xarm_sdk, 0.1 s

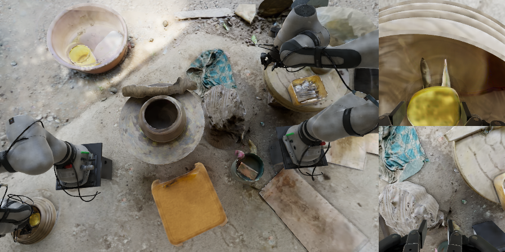R 330 -442 529, 0 0 -100, -30 -95 0, 35. L -311 1004 35, 0 0 -100, 100 8 0, 82. Camera -230 -1 1448, 30 -1 -95, -9 -100 -2
right.set_servo_cartesian([330.3, -442.0, 529.0, 180.0, 0.1, -17.7])
right.set_gripper_position(331)
left.set_servo_cartesian([-311.0, 1004.5, 34.7, 179.8, 0.1, 94.4])
left.set_gripper_position(781)

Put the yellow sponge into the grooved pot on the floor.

right.set_servo_cartesian([330.3, -441.9, 529.0, 180.0, 0.1, -17.7])
right.set_gripper_position(326)
left.set_servo_cartesian([-310.9, 1004.4, 42.8, 179.8, 0.1, 94.5])
left.set_gripper_position(778)
